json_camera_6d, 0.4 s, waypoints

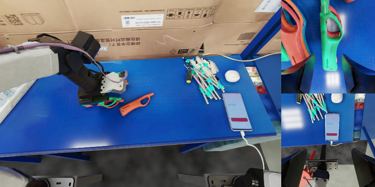R 356 -89 313, 0 -5 100, 100 -1 0, 87. L -165 13 557, 29 42 86, 1 90 -45, 52. Camera 557, 0 -45 -89
{"right": {"position": [0.356, -0.089, 0.313], "rotation": [-0.006, -0.999, -0.052, 1.000, -0.006, -0.002], "gripper": 0.087}, "left": {"position": [-0.165, 0.013, 0.557], "rotation": [0.958, -0.134, -0.252, 0.008, 0.895, -0.445], "gripper": 0.052}}

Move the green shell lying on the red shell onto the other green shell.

{"right": {"position": [0.356, -0.089, 0.313], "rotation": [-0.006, -0.999, -0.052, 1.000, -0.006, -0.002], "gripper": 0.087}, "left": {"position": [-0.165, 0.023, 0.572], "rotation": [0.958, -0.134, -0.255, 0.005, 0.893, -0.449], "gripper": 0.052}}
